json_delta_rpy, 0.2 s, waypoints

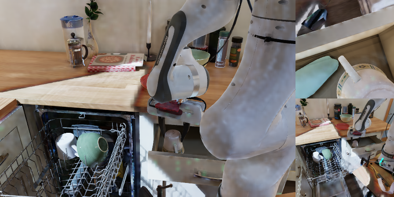R 363 55 -82, 0 -1 -100, 58 81 -1, 65. Camera -340 290 459, 87 -17 -46, -19 -98 0

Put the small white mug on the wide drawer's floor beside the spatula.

{"arm": {"position": {"x": 7.8, "y": -6.6, "z": -44.7}, "rotation": {"roll": 0.4, "pitch": 0.1, "yaw": -0.9}, "grip": 0.29}}
